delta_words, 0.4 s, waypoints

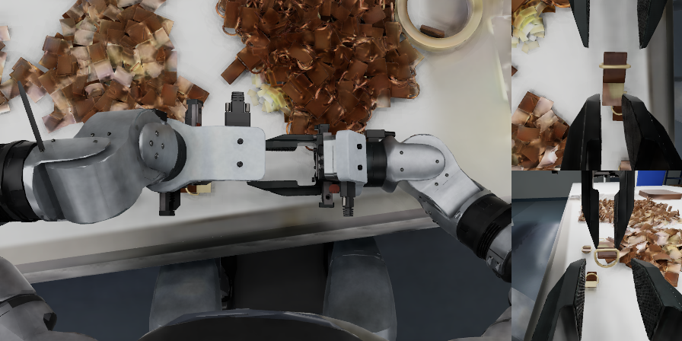R -18 639 54, -100 -3 -1, -1 2 100, 32. L -64 635 55, 30 95 0, 0 0 -100, 14. Camera 715, -3 100 8, 100 3 0

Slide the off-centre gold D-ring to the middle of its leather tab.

R left 18 down 2 cw 1 open 1 L right 0 close 14
